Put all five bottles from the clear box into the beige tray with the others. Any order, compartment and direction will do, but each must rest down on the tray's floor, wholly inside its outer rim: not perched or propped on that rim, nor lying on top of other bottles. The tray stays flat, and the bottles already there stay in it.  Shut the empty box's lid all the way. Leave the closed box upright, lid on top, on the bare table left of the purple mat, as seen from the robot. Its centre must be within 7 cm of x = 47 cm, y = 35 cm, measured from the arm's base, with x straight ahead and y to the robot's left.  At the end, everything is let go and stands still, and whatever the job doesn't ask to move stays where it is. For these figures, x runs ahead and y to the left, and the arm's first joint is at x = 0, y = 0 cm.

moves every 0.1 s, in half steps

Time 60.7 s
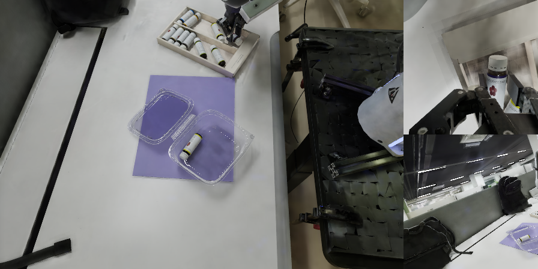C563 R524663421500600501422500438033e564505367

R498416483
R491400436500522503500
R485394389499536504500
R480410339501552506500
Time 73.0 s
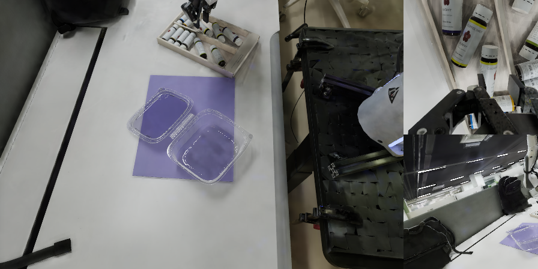C563 R497655429499600501428500430040e555511363

R508418349501402493520
R509438319501386493511
R512452306501376493500
R513458311502372494500
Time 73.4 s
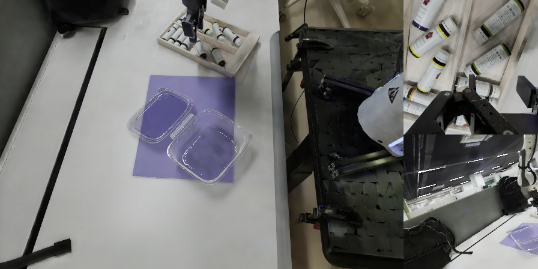C563 R494648405501600500476501403055e559502355

R513460317504370495500
R513460324504368495500
R510460327504368495500
R509460329502368494500
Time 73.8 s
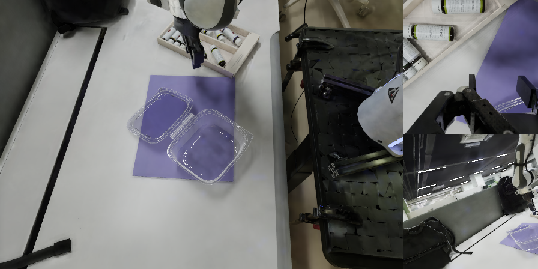C563 R492645379503600502541500409055e564495347

R508462330502368494500
R508462333502368494500
R508464336501368493500
R510464337502368491500
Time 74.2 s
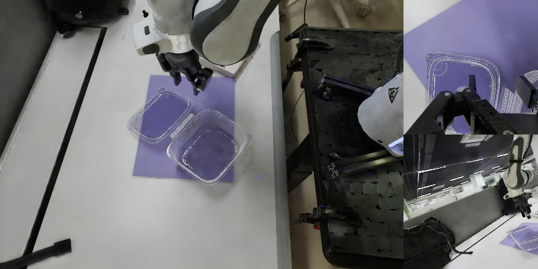C563 R489641352503600503588499453055e567492340

R510464340502368488500
R509464341502368488500
R506464345502370488500
R500464349502372488500
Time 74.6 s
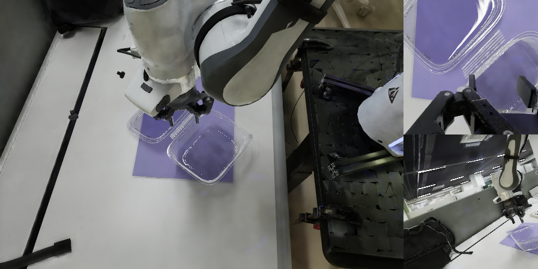C563 R488638326505600504598494518055e568491334

R497474365502378488500
R494486378503386490500
R492516416502408491500
R489544444502426491500
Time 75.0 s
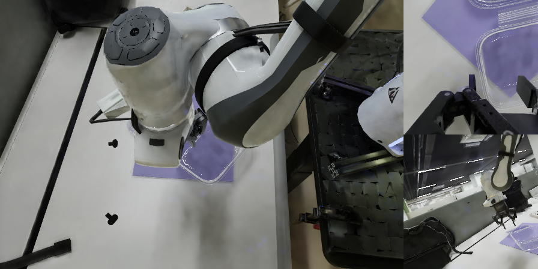C563 R487635308505600506578492562055e567491330

R491558480504452493500
R492562501502470494500
R491550508503482497500
R491538508503488500500
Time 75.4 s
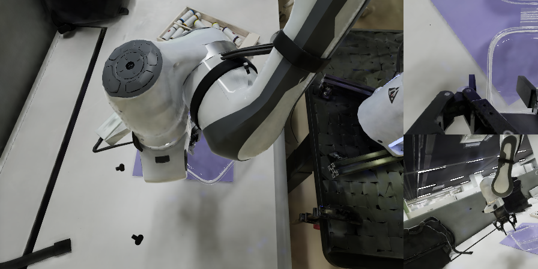C563 R486643305508599507564490576055e561496331

R491524508502492501500
R493516505503492503500
R495508503503494503500
R495506503503494503500
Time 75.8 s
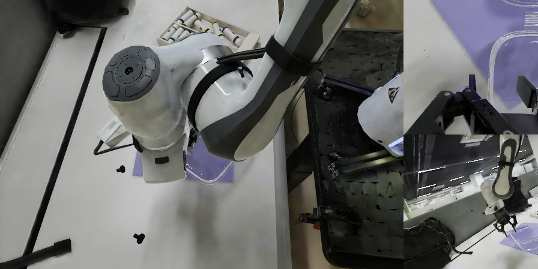C563 R486645305508599507563489577055e558497332

R495504503503496503500
R497504503503496503500
R497504503503496503500
R497504503503496503500
R497504503503496503500
R497504503503496503500
R499504502
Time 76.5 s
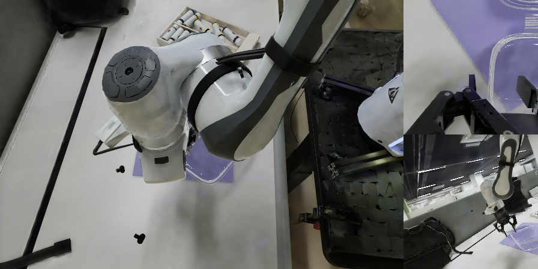C563 R485645306508599508562489577055e558498331

hold
hold
hold
hold
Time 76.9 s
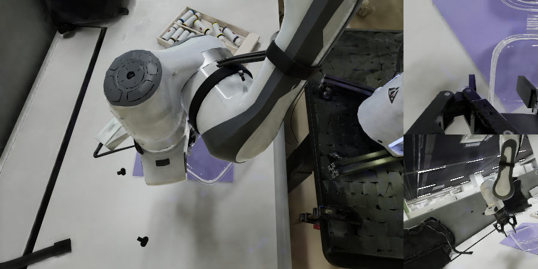C563 R485646306507599508561489578055e558498331

hold
R503508503
R504518501
R504536501
R506550499500500500500
R506552499
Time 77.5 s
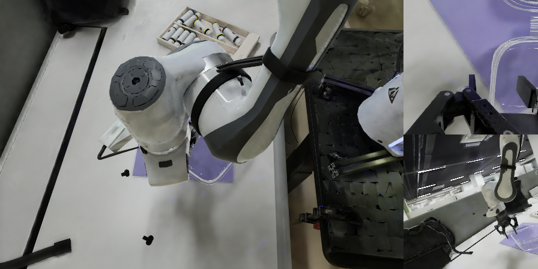C563 R485650306507599509560489579055e556500331

R504548498
R501534498
R497522497
R494512498
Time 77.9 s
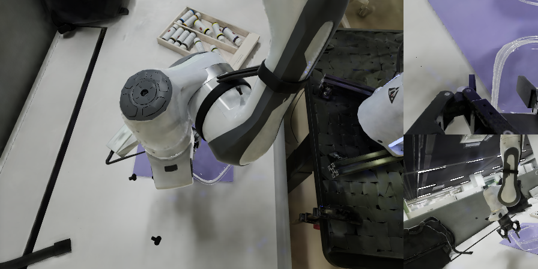C563 R487656306507599508560489579055e553503331

R493508496
R493504496500504500460
R493502496500504500460
R494502498500504500460
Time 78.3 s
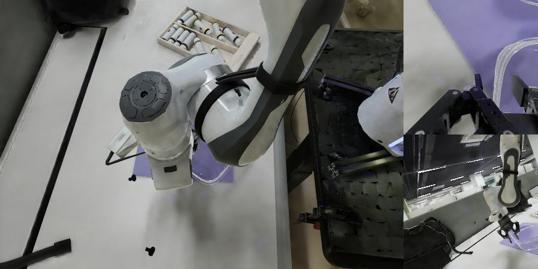C563 R486656306507599508560489579037e552503331

R495500496500504500460
R497500497500504500467
R497500497500504500477
R497500497500504500486
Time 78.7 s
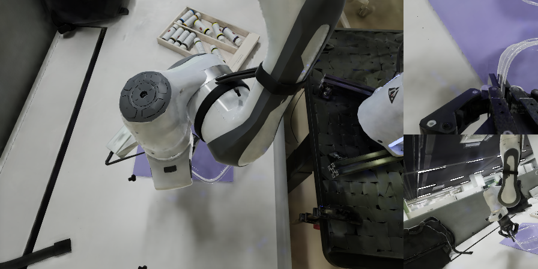C563 R486656306507599508560489579007e552503331

R497500497500504500493
R497500497500504500493
R497500497500502500493
hold
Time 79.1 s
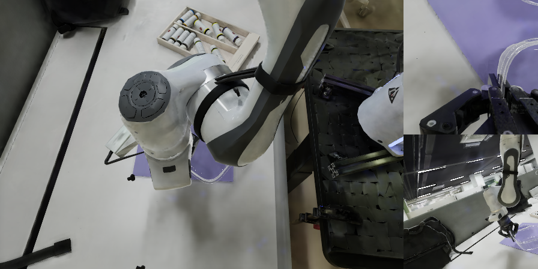C563 R486656306507599508561489579007e552503331

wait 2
R500490497
R500478497
R498452493500510500493
R499424489500520500493
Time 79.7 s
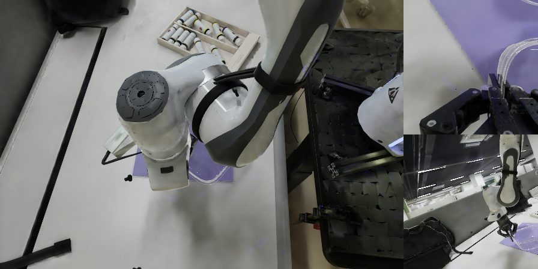C563 R484655305506600507562491578007e553503331

R499422479500544500493
R500430469500564500493
R499450460500578500493
R498470455498584499493
